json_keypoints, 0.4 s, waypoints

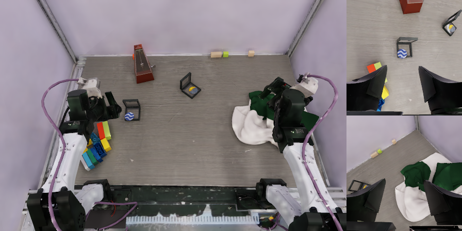R 327 -354 240, 90 -34 -27, -42 -86 -30, 86. L 319 284 173, 81 -18 -55, -6 -97 24, 70. Camera -168 9 951, 50 3 -87, 0 -100 -3
{"right": {"points": [219.3, -312.5, 273.3, 349.4, -308.3, 256.7, 304.8, -399.2, 224.3]}, "left": {"points": [221.8, 306.2, 239.1, 316.8, 240.6, 183.6, 321.9, 327.4, 162.1]}}

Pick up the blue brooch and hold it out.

{"left": {"points": [262.9, 344.6, 175.1, 321.8, 248.5, 118.5, 367.3, 311.3, 112.7]}}
